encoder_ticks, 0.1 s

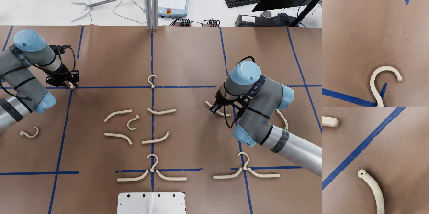R joints 40 -70 95 -79 117 -166, 471 -306 32, 0 0 -100, -70 72 0, 32. L joints -52 -119 -76 -109 -124 -64, 602 378 32, 0 0 -100, 25 -97 0, 39. Camera 190 -22 798, 36 -3 -93, -3 -100 2
2508,1254,3129,1153,3380,160,32,1458,698,1188,809,635,1318,39

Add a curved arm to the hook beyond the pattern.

2505,1254,3113,1170,3378,163,32,1464,696,1204,790,639,1305,39
